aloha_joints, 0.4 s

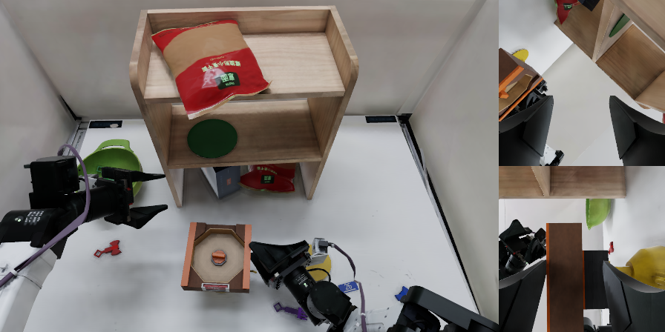R joints 53 92 11 79 19 91, 241 -19 138, 83 56 -3, -3 -1 -100, 61. L joints 2 71 64 -39 37 -89, 321 189 261, 59 -58 -57, 70 2 71, 62. Camera 0 11 831, 56 -2 -83, -1 -100 2
[0.043, 1.238, 1.116, -0.672, 0.654, -1.550, 0.69, 0.924, 1.602, 0.190, 1.377, 0.332, 1.594, 0.69]

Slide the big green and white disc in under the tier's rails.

[0.043, 1.238, 1.116, -0.672, 0.654, -1.550, 0.70, 0.977, 1.626, 0.247, 1.379, 0.387, 1.580, 0.69]
